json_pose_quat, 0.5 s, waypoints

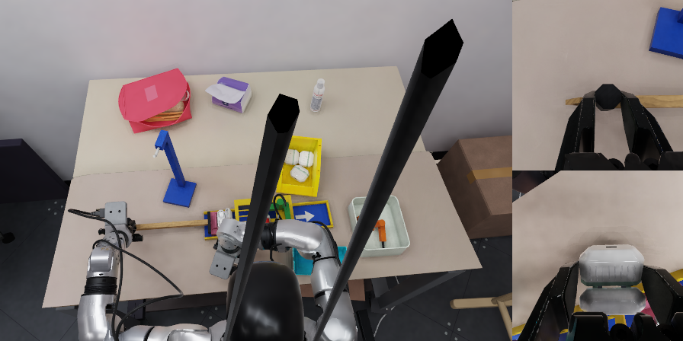R 236 62 38, 1 -1 -100, 40 91 0, 53. L 328 340 83, 71 6 -70, 4 -100 -4, 20. Camera -49 21 1004, 49 -3 -87, -5 -100 1
{"right": {"position": [0.236, 0.062, 0.038], "rotation": [0.005, 0.207, 0.978, -0.003], "gripper": 0.053}, "left": {"position": [0.328, 0.340, 0.083], "rotation": [0.029, -0.923, -0.012, -0.385], "gripper": 0.020}}

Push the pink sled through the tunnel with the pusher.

{"right": {"position": [0.236, 0.075, 0.038], "rotation": [0.002, 0.403, 0.915, 0.001], "gripper": 0.042}, "left": {"rotation": [0.028, -0.923, -0.012, -0.384], "gripper": 0.007}}
